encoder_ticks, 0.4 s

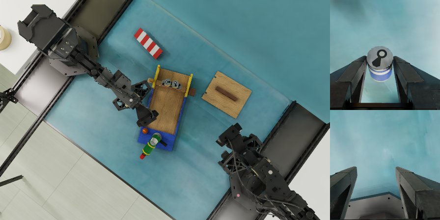R joints -13 -35 49 0 65 -1, 48 -268 169, 5 20 -98, 97 -24 0, 40. L joints -3 11 26 6 66 14, 5 160 59, 12 23 -97, -94 35 -3, 24. Camera -27 -23 1068, 5 3 -100, 59 -81 0
1899,1644,2604,2052,2793,2041,40,2014,2177,2348,2118,2796,2207,24

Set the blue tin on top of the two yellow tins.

1899,1644,2604,2052,2793,2041,40,2127,1941,2487,2040,2515,2204,0
